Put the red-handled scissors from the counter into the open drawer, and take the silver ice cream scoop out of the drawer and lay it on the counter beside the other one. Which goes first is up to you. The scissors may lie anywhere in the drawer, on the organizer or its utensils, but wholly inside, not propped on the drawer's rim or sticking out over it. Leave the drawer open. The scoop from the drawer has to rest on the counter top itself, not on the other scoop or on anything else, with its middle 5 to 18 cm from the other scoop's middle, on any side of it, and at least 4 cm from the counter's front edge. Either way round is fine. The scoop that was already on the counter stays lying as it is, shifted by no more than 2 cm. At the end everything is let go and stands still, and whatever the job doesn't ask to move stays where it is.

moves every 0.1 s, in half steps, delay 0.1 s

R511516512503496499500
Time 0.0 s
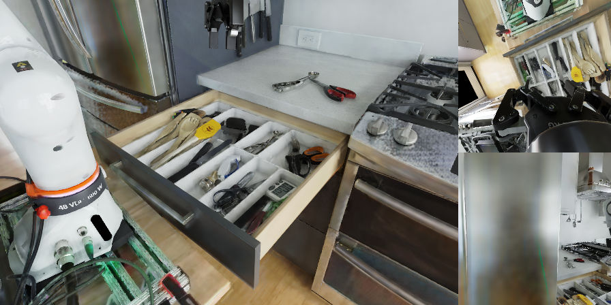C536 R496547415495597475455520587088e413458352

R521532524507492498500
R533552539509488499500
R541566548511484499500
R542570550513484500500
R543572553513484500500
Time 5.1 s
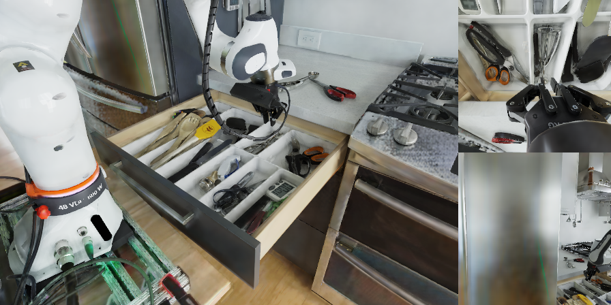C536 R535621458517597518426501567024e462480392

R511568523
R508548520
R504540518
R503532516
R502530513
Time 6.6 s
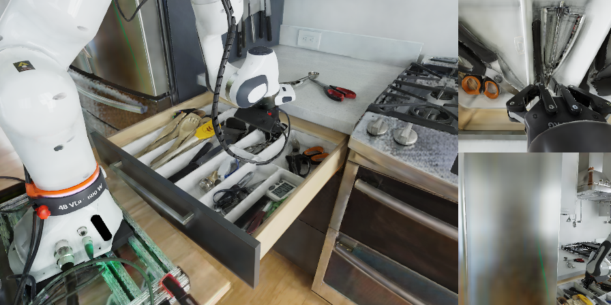C536 R537639461518597519426500567024e471493399

R496498507
R496498507
R496500505
R497500503
hold
hold
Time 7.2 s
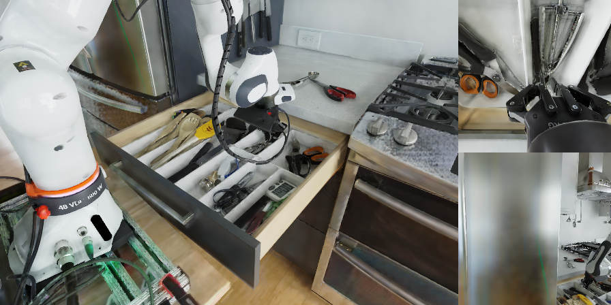C536 R537638462518597519426500567024e471493399

hold
hold
hold
R501500498499502502476
R501500498499502502476
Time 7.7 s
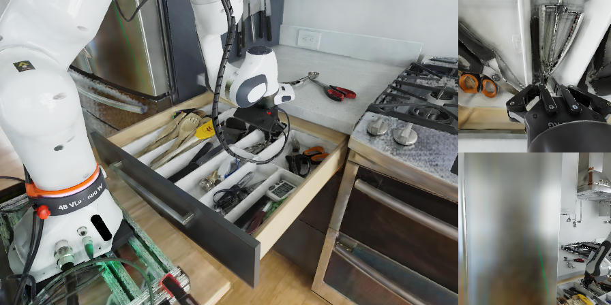C536 R537638462518597519425501566022e471493399

R501500498499502502479
R501500498499502502488
R498500499499502502494
R498500499499502502494
R498500499499502502494
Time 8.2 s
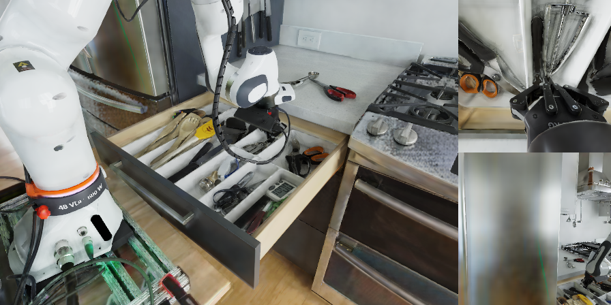C536 R537638462518597519425500567007e471493399

hold
hold
hold
hold
R498482499
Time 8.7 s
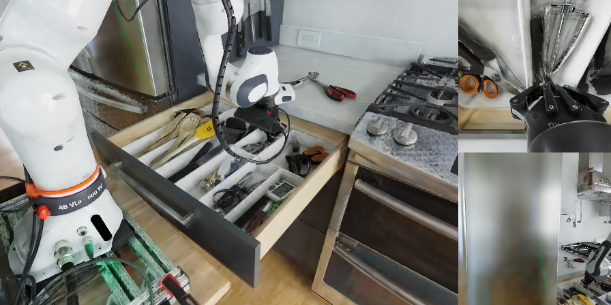C536 R537638462517597519426500567007e471492399

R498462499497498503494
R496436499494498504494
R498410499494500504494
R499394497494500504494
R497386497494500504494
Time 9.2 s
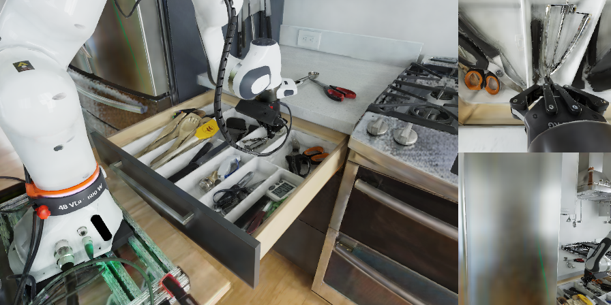C536 R537631462514598516426500567007e469489397

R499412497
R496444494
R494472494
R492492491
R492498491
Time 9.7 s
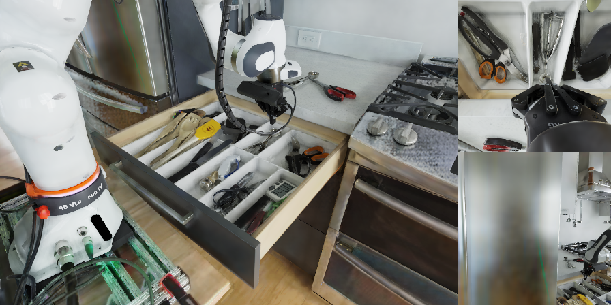C536 R537621463512598514426500567000e465483394

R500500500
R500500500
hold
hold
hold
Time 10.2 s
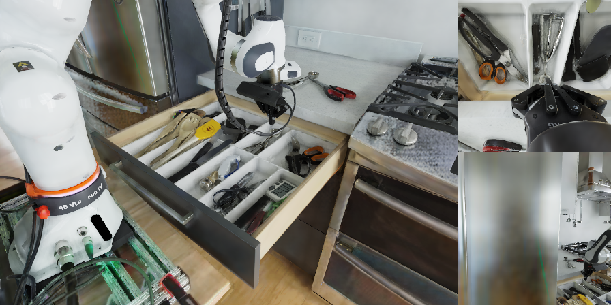C536 R537621462512598514426500567000e465483394

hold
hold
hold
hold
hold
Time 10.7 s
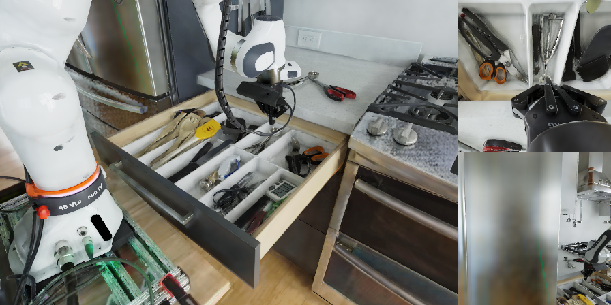C536 R537621462512598514426500567000e465483394

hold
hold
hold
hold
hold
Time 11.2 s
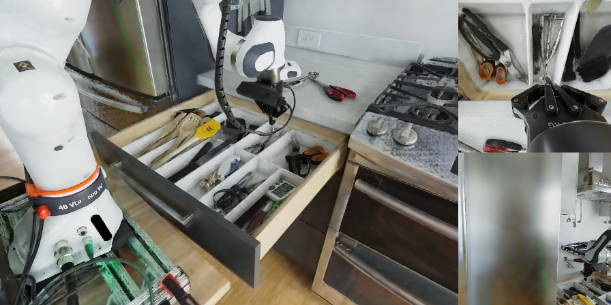C536 R537621463512598514425500567000e464483394

hold
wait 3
R494516498505502498522
R490530499509502492522
R484552497514504490520
R482564498517504489510
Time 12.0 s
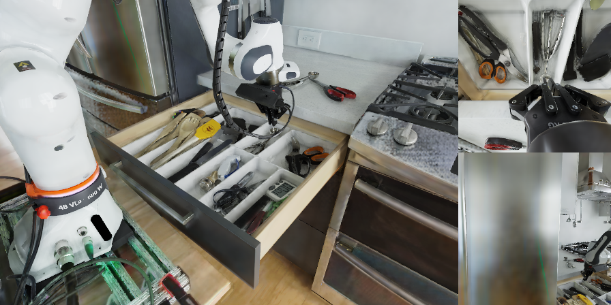C536 R537623462517597518426501567021e465484394

R483556500513504492500
R489554502508502496500
R494546506
R499540508
R501530509
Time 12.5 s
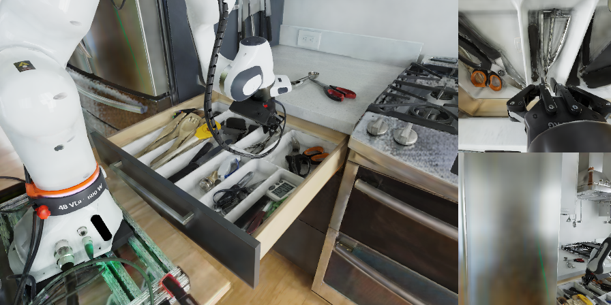C536 R534632461521595522426501568022e467487396

R503528510
R507528511
R506530513
R508532513
R508532513
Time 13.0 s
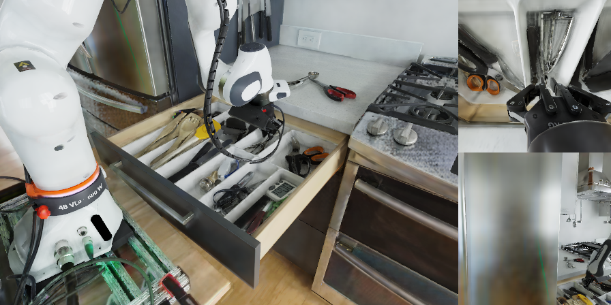C536 R534635461521595522426501568022e469489398

R508532513
R508526513
R508520513
R508514513
R509512511
